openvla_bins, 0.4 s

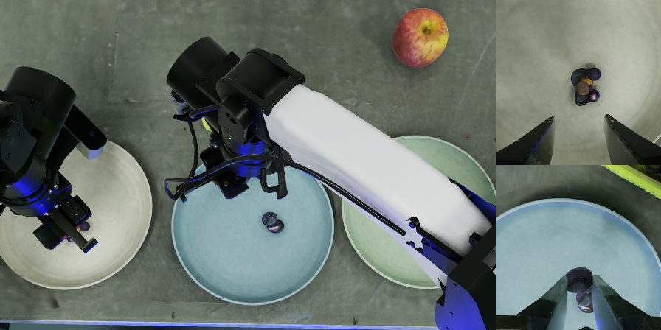R -3 12 833, -5 30 95, 85 -49 20, 16. L -225 58 821, -1 35 94, 70 67 -24, 33. Camera 866, 1 -34 -94

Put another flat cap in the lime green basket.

126 71 165 145 122 155 26 128 128 128 128 128 128 95
